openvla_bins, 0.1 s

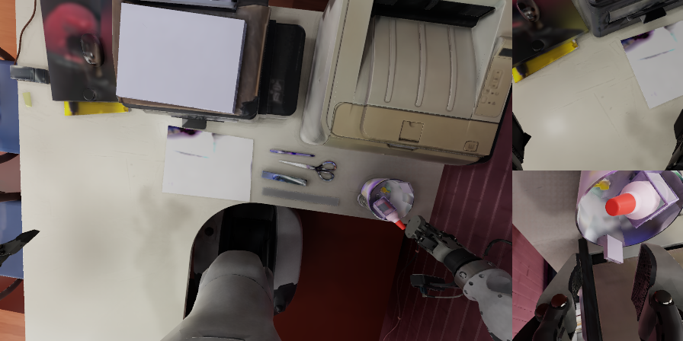R 424 142 580, -6 -42 91, -96 -22 -16, 42. L -477 78 425, 42 -80 43, 88 48 3, 121. Camera 747, -5 14 -99

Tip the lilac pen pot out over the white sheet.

130 130 128 127 129 128 90 128 128 128 128 128 128 255
